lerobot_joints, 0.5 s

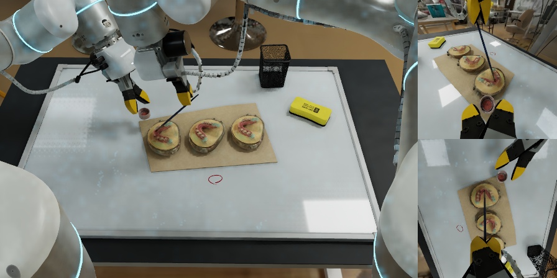R joints -105 21 11 83 -90 -8 68, 742 57 163, -2 -20 -98, 99 -11 0, 3. L joints 89 48 25 66 44 3 33, 807 182 74, -42 -49 -77, -76 65 0, 30. Camera 62 29 838, 64 -2 -77, -3 -100 0
{"right_j1.pos": -104.7, "right_j2.pos": 21.3, "right_j3.pos": 10.8, "right_j4.pos": 83.2, "right_j5.pos": -89.5, "right_j6.pos": -7.9, "right_j7.pos": 67.7, "right_grip.pos": 2, "left_j1.pos": 89.3, "left_j2.pos": 48.0, "left_j3.pos": 25.4, "left_j4.pos": 66.4, "left_j5.pos": 43.9, "left_j6.pos": 3.4, "left_j7.pos": 32.6, "left_grip.pos": 23}

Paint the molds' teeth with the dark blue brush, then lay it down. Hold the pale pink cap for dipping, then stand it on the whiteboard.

{"right_j1.pos": -104.0, "right_j2.pos": 25.6, "right_j3.pos": 9.1, "right_j4.pos": 86.3, "right_j5.pos": -89.2, "right_j6.pos": -7.0, "right_j7.pos": 66.5, "right_grip.pos": 0, "left_j1.pos": 89.3, "left_j2.pos": 48.0, "left_j3.pos": 25.4, "left_j4.pos": 66.4, "left_j5.pos": 43.9, "left_j6.pos": 3.4, "left_j7.pos": 32.6, "left_grip.pos": 0}
